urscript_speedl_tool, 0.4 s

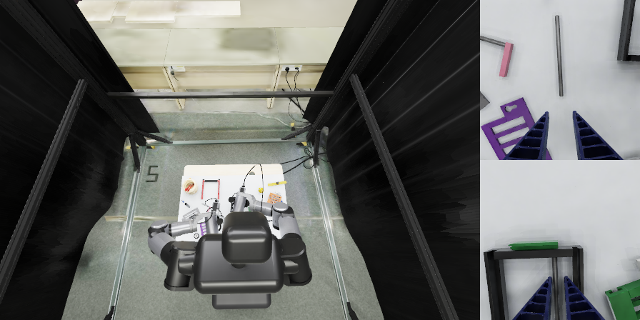R 20 1425 304, 4 97 26, 99 0 -16, 16. L -149 1376 188, 2 97 26, 100 0 -8, 28. Camera 1440, 1 91 42, 100 -1 0

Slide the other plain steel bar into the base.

speedl(in_tool([0.000, 0.000, 0.000, 0.00, 0.00, 0.00]), a=5) # right
rq_move(216) # right
speedl(in_tool([0.000, 0.001, 0.017, 0.00, -0.02, -0.02]), a=5) # left
rq_move(185) # left
